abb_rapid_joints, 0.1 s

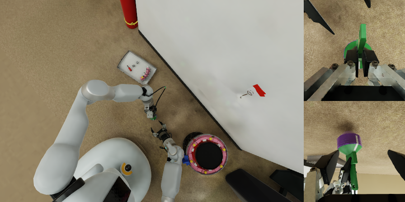R joints -42 71 -14 70 165 0 47, 328 59 85, 4 72 -69, -100 1 -5, 82. L joints 0 -55 72 -59 -5 -30 41, 351 117 87, -25 -53 -81, -79 59 -14, 10. Camera 382 164 1267, 4 5 -100, 76 -65 0
T_ROB_R: MoveAbsJ [-42.0,70.7,-13.9,70.1,165.1,0.4,46.6], vmax, fine, tool0;
T_ROB_R: g_MoveTo 82.4;
T_ROB_L: MoveAbsJ [0.3,-54.9,71.8,-59.1,-5.2,-29.7,41.2], vmax, fine, tool0;
T_ROB_L: g_MoveTo 9.9;

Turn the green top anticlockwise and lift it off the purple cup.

T_ROB_R: MoveAbsJ [-43.1,72.7,-10.7,67.9,163.4,-0.8,48.3], vmax, fine, tool0;
T_ROB_R: g_MoveTo 83.3;
T_ROB_L: MoveAbsJ [0.7,-55.7,71.6,-58.0,-7.8,-29.3,43.4], vmax, fine, tool0;
T_ROB_L: g_MoveTo 0.0;
